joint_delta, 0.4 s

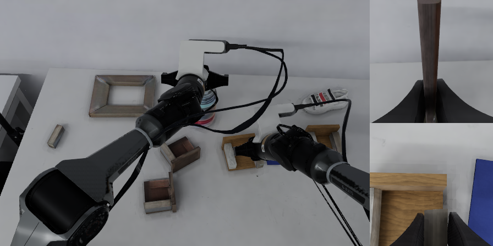R joints 28 108 -67 -18 25 29, 408 -116 56, 49 10 -86, 21 -98 0, 16. L joints -35 118 -98 50 28 -70, 529 35 190, 85 -12 -52, -7 -99 10, 7. Camera -5 38 762, 56 3 -83, 6 -100 0

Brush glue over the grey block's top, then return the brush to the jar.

R499504501500491507484 L522505537495458464493
